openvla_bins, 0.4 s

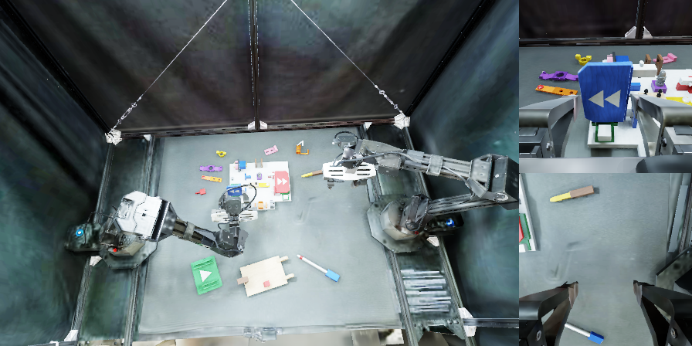R 264 43 955, 2 43 90, 100 -1 -2, 62. L -88 70 1042, -5 -76 65, 100 -5 2, 52. Camera 1036, -2 -43 -90

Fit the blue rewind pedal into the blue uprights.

128 128 128 128 128 128 245 134 128 128 128 128 128 177
